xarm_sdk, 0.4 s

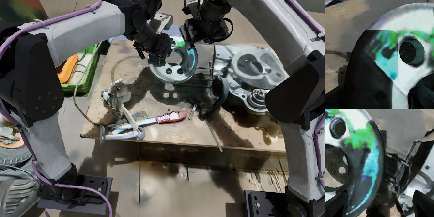R 422 -42 204, 29 11 -95, 42 -91 2, 69. L 447 82 145, 42 -27 -86, -43 -90 8, 61. Camera -31 10 618, 47 8 -88, 9 -99 -4
right.set_servo_cartesian([421.9, -42.3, 204.5, 178.6, -17.9, 25.0])
right.set_gripper_position(652)
left.set_servo_cartesian([447.5, 81.8, 145.5, 174.9, -29.8, -22.9])
left.set_gripper_position(575)

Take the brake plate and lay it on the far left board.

right.set_servo_cartesian([387.5, -98.8, 202.8, 187.9, -12.7, 18.9])
right.set_gripper_position(580)
left.set_servo_cartesian([473.8, 106.5, 147.5, 175.3, -30.0, -15.8])
left.set_gripper_position(286)
